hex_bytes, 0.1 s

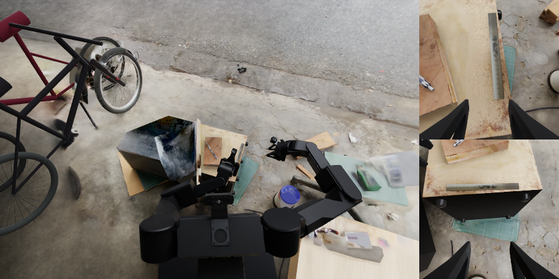R 326 1085 583, -63 74 26, 38 0 93, 42. L 116 1127 529, 26 78 57, 91 0 -41, 43. Camera 1225, 0 85 52, 100 1 0

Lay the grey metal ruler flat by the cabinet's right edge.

8008008008008008009068008008008008008008FC
